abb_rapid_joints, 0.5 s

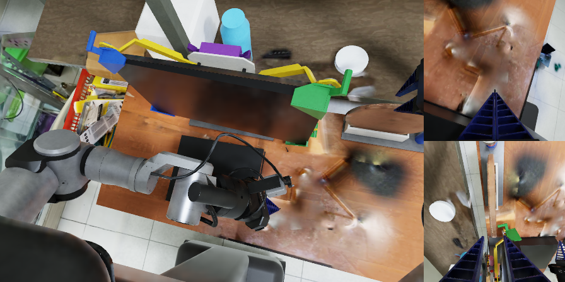R joints -70 -60 45 -35 -90 90 -8, 457 -404 226, 1 18 -98, -100 5 0, 33. L joints -56 19 -81 -99 42 47 56, 199 -182 87, 1 -63 -78, -89 -36 28, 3. Camera 179 -173 854, 22 23 -95, 18 -96 -20
T_ROB_R: MoveAbsJ [-70.0,-60.0,44.7,-35.2,-90.4,89.7,-8.0], vmax, fine, tool0;
T_ROB_R: g_MoveTo 33.0;
T_ROB_L: MoveAbsJ [-56.2,19.4,-80.9,-99.3,41.8,47.0,56.1], vmax, fine, tool0;
T_ROB_L: g_MoveTo 3.0;

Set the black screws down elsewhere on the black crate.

T_ROB_R: g_MoveTo 33.8;
T_ROB_L: MoveAbsJ [-52.7,14.9,-89.1,-94.3,22.2,41.4,60.8], vmax, fine, tool0;
T_ROB_L: g_MoveTo 0.0;
